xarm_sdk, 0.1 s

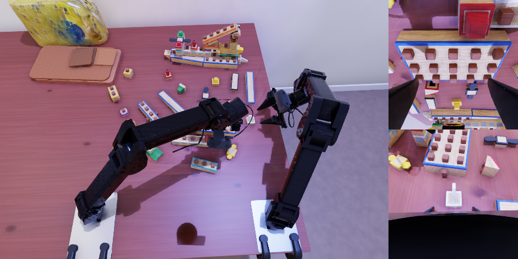R 390 -290 46, -7 70 -71, 100 10 0, 62. L 338 -107 86, 50 -3 -86, 6 100 0, 87. Camera -110 -43 851, 47 2 -88, 4 -100 0
right.set_servo_cartesian([389.9, -290.3, 45.8, 180.0, -45.1, 95.7])
right.set_gripper_position(597)
left.set_servo_cartesian([338.3, -107.3, 86.0, -179.8, 30.1, 176.7])
left.set_gripper_position(845)

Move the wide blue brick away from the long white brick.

right.set_servo_cartesian([389.9, -290.3, 45.9, 180.1, -45.1, 95.7])
right.set_gripper_position(592)
left.set_servo_cartesian([338.6, -106.7, 83.7, -179.9, 30.0, 176.5])
left.set_gripper_position(850)
